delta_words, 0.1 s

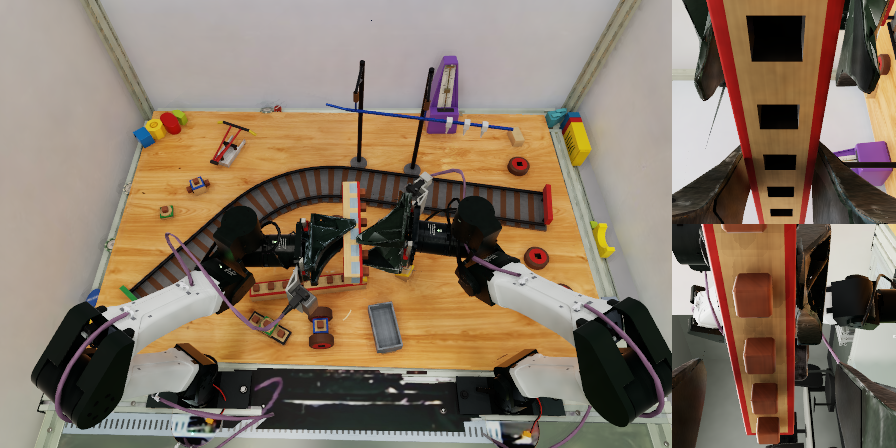R 32 704 374, -99 0 16, 0 100 -3, 70. L 7 702 401, 100 0 -1, 0 100 0, 31. Camera 953, -2 86 51, 100 2 0

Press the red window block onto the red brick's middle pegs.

R left 10 up 4 away 4 tipaway 2 open 1 L right 0 close 13
